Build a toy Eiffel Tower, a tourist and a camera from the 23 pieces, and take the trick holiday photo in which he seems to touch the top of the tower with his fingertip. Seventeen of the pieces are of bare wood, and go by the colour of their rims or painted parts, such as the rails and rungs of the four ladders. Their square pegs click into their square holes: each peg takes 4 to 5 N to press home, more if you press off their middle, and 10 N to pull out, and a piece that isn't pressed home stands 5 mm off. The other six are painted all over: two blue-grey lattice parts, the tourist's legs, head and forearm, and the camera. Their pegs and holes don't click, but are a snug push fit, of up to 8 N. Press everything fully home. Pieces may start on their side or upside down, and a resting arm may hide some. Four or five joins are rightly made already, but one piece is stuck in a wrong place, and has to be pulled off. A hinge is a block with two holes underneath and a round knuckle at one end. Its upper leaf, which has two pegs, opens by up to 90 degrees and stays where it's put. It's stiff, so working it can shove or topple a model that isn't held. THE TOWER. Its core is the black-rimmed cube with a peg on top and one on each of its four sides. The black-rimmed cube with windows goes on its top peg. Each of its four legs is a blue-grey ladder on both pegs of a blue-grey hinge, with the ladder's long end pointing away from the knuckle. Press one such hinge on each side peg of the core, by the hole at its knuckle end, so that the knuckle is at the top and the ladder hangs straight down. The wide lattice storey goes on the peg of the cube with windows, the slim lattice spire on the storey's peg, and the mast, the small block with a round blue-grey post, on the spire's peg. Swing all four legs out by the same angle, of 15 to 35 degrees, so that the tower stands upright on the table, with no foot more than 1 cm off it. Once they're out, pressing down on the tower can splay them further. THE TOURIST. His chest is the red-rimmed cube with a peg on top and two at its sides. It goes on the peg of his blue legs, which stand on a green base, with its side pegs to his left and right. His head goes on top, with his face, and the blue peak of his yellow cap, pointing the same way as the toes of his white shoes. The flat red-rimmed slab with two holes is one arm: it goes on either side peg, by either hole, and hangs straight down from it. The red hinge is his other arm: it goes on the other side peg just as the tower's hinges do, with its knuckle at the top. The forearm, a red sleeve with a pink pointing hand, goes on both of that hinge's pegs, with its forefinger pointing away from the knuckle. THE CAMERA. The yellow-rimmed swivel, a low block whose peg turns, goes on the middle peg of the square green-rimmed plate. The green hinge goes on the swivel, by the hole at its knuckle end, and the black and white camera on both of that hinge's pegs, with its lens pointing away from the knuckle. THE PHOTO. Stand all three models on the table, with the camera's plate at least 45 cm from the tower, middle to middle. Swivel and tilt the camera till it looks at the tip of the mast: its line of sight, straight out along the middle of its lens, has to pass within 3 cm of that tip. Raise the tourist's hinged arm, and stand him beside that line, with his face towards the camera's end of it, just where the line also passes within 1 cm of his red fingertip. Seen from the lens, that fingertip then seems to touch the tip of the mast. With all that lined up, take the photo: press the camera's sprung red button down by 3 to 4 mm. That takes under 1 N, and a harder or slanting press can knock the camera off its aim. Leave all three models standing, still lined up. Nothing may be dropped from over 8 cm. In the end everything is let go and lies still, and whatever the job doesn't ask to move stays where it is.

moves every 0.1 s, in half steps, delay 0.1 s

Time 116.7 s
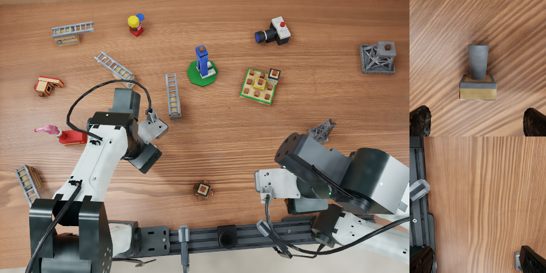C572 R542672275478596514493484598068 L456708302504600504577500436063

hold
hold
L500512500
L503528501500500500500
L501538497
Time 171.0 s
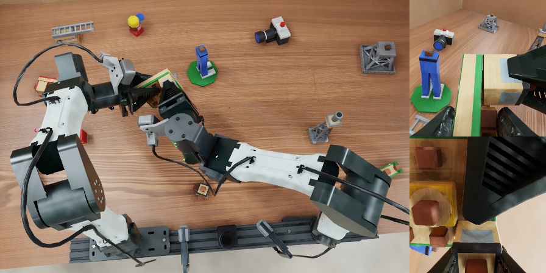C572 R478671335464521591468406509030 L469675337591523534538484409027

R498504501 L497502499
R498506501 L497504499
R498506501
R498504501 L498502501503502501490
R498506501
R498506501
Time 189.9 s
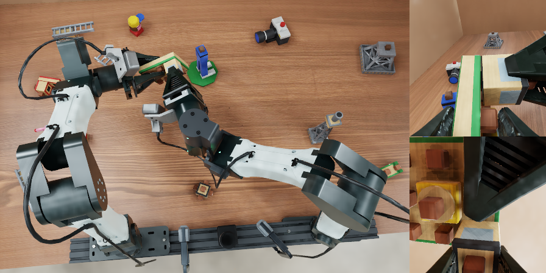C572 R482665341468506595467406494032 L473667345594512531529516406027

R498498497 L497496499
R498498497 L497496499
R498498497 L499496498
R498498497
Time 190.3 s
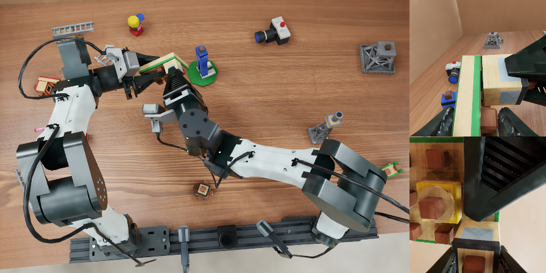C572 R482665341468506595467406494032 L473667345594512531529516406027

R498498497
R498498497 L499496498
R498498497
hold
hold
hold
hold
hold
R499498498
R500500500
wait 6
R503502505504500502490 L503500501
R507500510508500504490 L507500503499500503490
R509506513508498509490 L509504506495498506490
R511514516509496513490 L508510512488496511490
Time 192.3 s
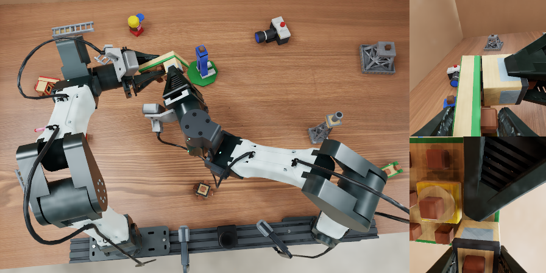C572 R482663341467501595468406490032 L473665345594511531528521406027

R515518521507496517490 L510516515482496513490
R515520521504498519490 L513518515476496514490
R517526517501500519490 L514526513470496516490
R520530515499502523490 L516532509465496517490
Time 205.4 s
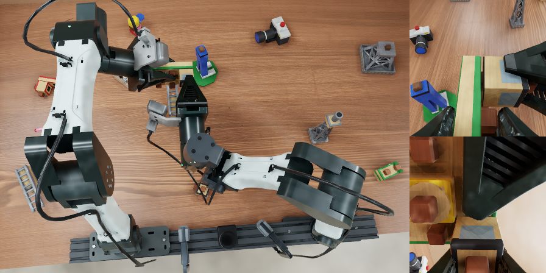C572 R487664332489491599512401492031 L478661343584551517511515402027

R480514470499488496490 L482498523503492501490
R495512489499494496490 L487510516499496506490
R496512491499494496490 L486514515498496508490
R496512491499494496490 L485516513500496510490
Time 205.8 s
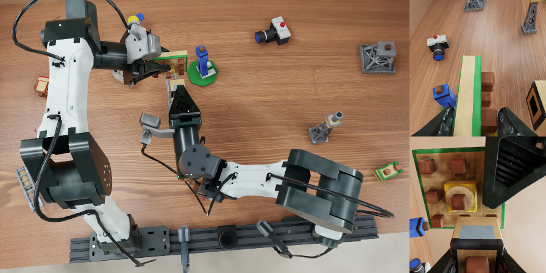C572 R485664330486491599512401492031 L478659344586547519513517402027

R497512492499494496490 L485518513497496509490
R497512492499494496490 L485518513497496509490
R496512491499494496490 L485518513498496511490
R496512491499494496490 L485518513498496511490
R497512492499494496490 L485518513498496511490
R496512491499494496490 L483518514498496511490
R496510491501494497490 L485518513498496511490
R496510491501494497490 L485520513498496511490
R497510492499494496490 L485520513498496511490
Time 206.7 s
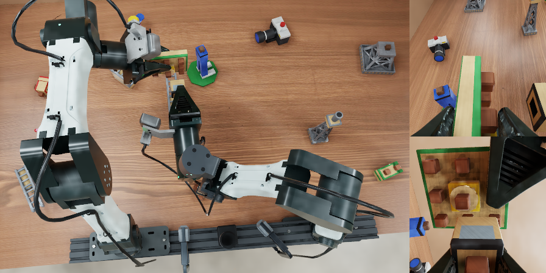C572 R485665329486491599511401493031 L478658344586547519513517402027

R497510492499494496490 L485520513498496511490
R496510491501494497490 L485520513498496511490
R496510491 L485520513498496511490
R496510491 L485520513497496509490
R496510491499494496490 L485520513497496509490
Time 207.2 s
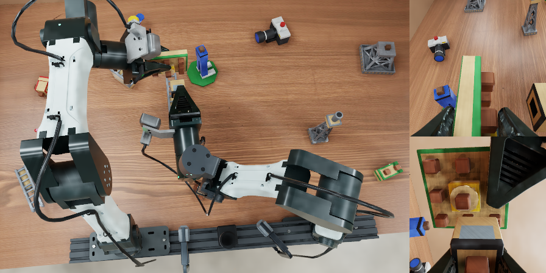C572 R485665329486491599511401493031 L478658344586548520513518402027

R496510491499494496490 L486520512497496509490
R496510491501494497490 L485522510496496508490
R497510492 L487522509496496508490
R497510492499494498490 L487520509496496508490
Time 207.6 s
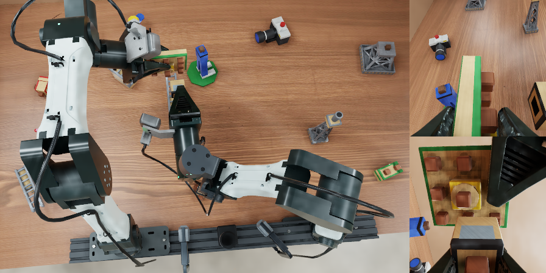C572 R485665329486491599511401493031 L478658344585548520513518402027

R496510491499494496490 L488520511496496508490
R496510491501494497490 L488520511497496507490
R496508491 L488520511497496507490
R497510492 L488520508496496505490
R496510491 L488520508495496506490
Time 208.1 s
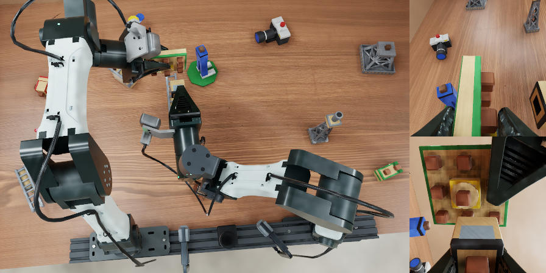C572 R485665329486491599511401493031 L477658345585549520513518403027

R496510491 L488520508495496506490
R497508492498494494490 L488520508495496506490
R499506491497494492490 L488520508495496506490
R495508486495488486490 L488520508496498505490
R494504480495482486490 L490520507496498505490
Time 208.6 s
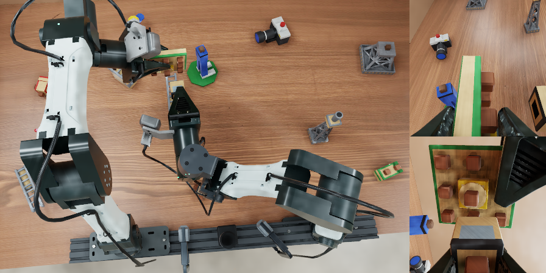C572 R485668330485495599504400495031 L477658345585549520513518403027

R485504474493476483490 L488520508497498507490
R474504469492470481490 L488520508497498507490
R466510465491466480490 L490520507497498507490
R464516462488464479490 L490520507496498505490
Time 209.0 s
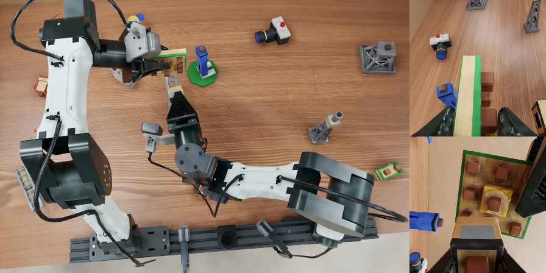C572 R483672327477505597487401501031 L477658345585549520513518403027

R464522459484462477490 L490520507496498505490
R466522458482462478490 L488520508497498507490
R468518457480464482490 L488520508497498507490
R468516454480464485490 L490520507497498507490
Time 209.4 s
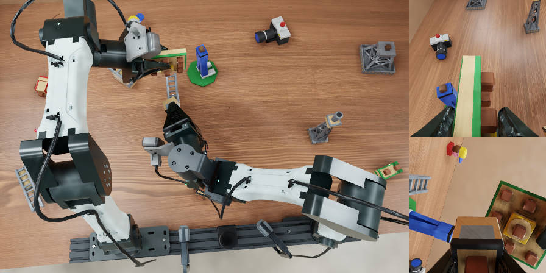C572 R480680323466522591464407509031 L477658345585549520513518403027

R470512453476466487490 L490520507496498505490
R469506451476468490490 L490520507496498505490
R470502453474470491490 L488520508497498507490
R470502450474470491490 L488520508497498507490
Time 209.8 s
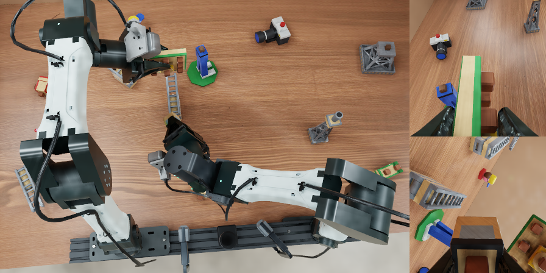C572 R480689317461543581446418517031 L477658345585549520513518403027

R476504448472470491490 L490520507497498507490
R481504445472472491490 L490520507496498505490
R485502443470474492490 L490520507496498505490
R486500441467476491490 L490520507497498507490
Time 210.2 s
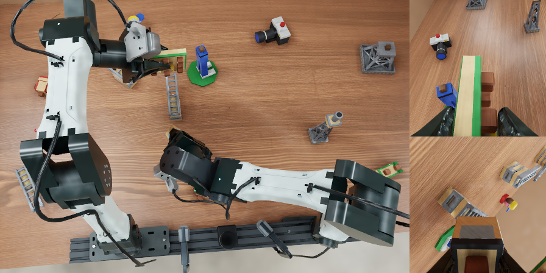C572 R481696311462562569431432523031 L477658345585549520513518403027

R492498440465476492490 L490520507497498507490
R494496439465478492490 L490520507497498507490
R499494435463480492490 L490520507496498505490
R502492436463482492490 L490520507496498505490
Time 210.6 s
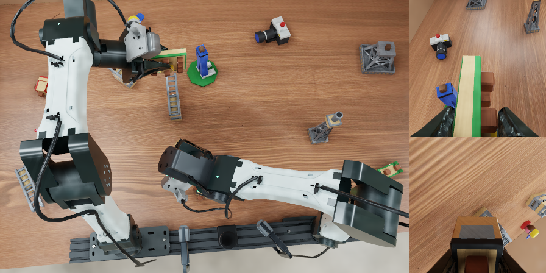C572 R486701302469581550418451528031 L477658345585549520513518403027

R504490436463484492490 L490520507496498505490
R508488438462486490490 L490518507496498505490
R510486437459488490490 L490520507496498505490
R512486436459490490490 L490518507496498505490
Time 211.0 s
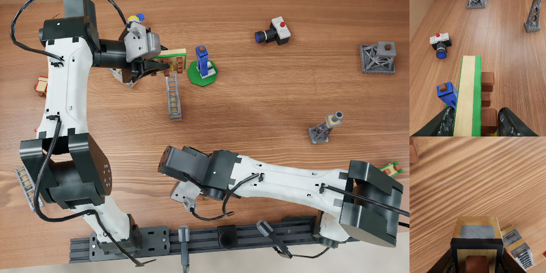C572 R492701295479591535411467531031 L477659345585549521513518403027

R514484436458494488490 L492518506496498505490
R517486440458496485490 L492518506496498505490
R508484445456498486490 L492518506496498505490
R505484451456498486490 L492518506496498505490
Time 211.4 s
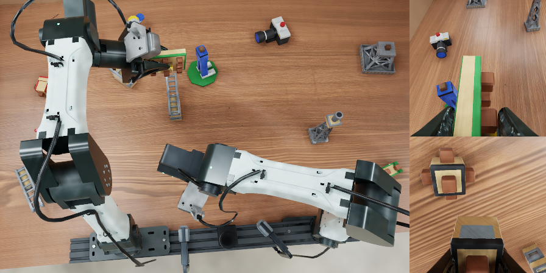C572 R498698286491598516407486534031 L477659345585549521513518403027

R495500462468498493490 L492518506
R489516474478500500490 L492516506
R494526480486498500490 L495514506
R496526483487498499490 L498508504
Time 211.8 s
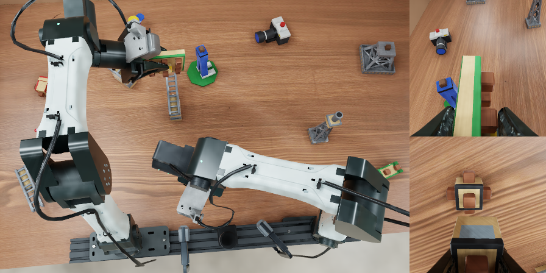C572 R497698283495600506406493535031 L476660345583551521514517402027

R500530483489498498490 L499504503
R503528483491498497490
R506530484491498497490
R504532485491498497490
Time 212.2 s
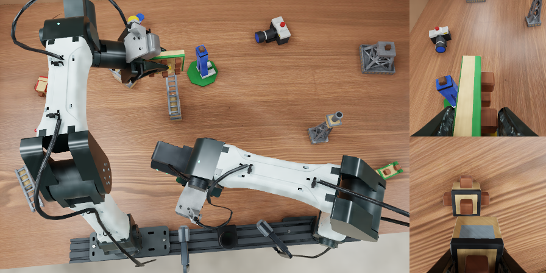C572 R497699282495600505406493535031 L476661345583551521514517402027

R507534485491498497490
R507530485491498497490
R507522485491498497490
R505518487492498498490
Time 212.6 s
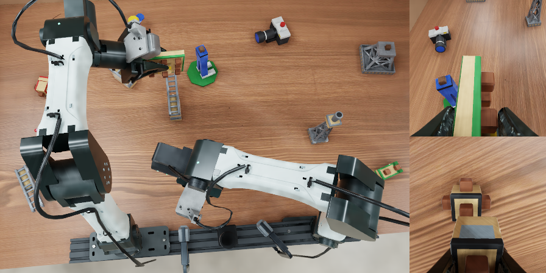C572 R497702282495600505406494535031 L476661345583551520514516402027

R504518485492498498490
R507518485492498498490
R507516485492498498490
R507516485492498498490
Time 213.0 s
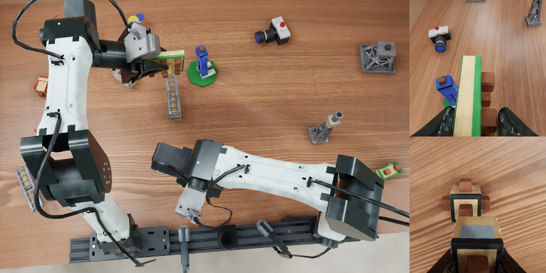C572 R497702282495600505406494535031 L476661346583551520514517402027

R505514487492498498490
R505514487492498498490
R505514487492498498490
R504514485492498498490
R505514487492498498490
R504512488492500498490
R505512489494500499490
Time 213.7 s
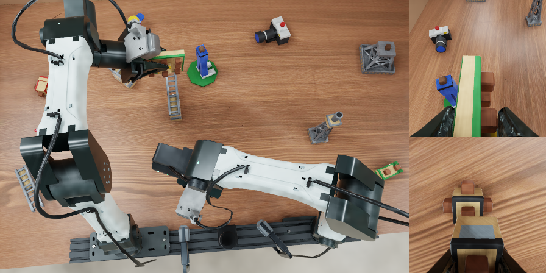C572 R497702282495600504406494535031 L476661346583551520514517402027

R503512491494500499490
R503512491494498499490
R503510491
R503510491
R503510491
R503510491
R503510491
